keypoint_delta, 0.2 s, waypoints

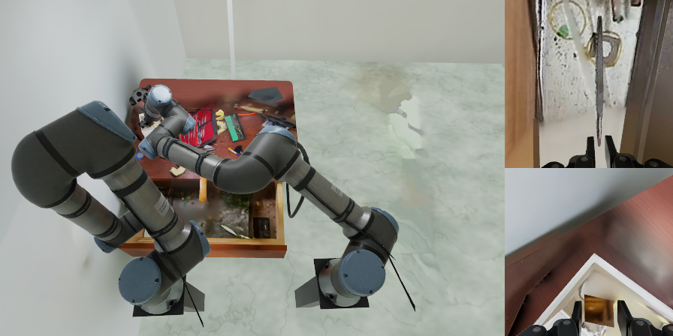R -443 997 789, -43 85 29, 56 0 83, 36. L -383 1162 364, 3 99 -16, 99 -1 12, 13. Camera 1021, 1 87 49, 100 -2 0

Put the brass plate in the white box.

R510445493501499501501499501 L501415499496500499505500500
